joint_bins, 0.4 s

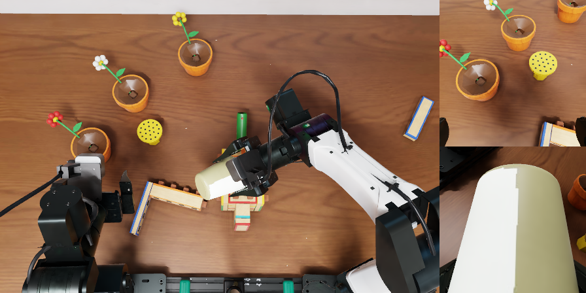R joints 27 96 61 -42 -58 -92, 227 17 154, -27 82 -51, 86 44 26, 74. L joints 1 26 36 -47 -1 2, 208 260 217, 81 5 -59, 3 -100 -4, 90. Camera 24 31 901, 34 0 -94, 0 -100 0

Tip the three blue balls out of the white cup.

148 119 140 120 176 140 93 128 128 128 128 128 128 254
